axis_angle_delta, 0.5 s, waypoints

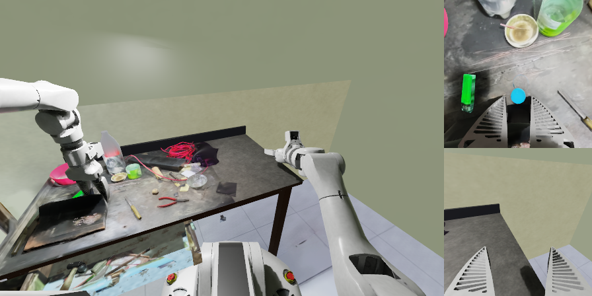R 515 -245 93, 91 -2 -42, -2 -100 1, 119. L 285 515 25, 7 4 -100, 1 -100 -4, 47. Base. Camera -239 23 527, 88 1 -48, 0 -100 -1

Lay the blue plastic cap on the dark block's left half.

right position: 0.0 0.0 0.0; rotation: 0.02 1.00 -0.02 0.1
left position: 0.6 -0.1 0.5; rotation: -0.03 -1.00 0.00 0.7; gripper: 4.8
base: 0.0 0.0 0.0
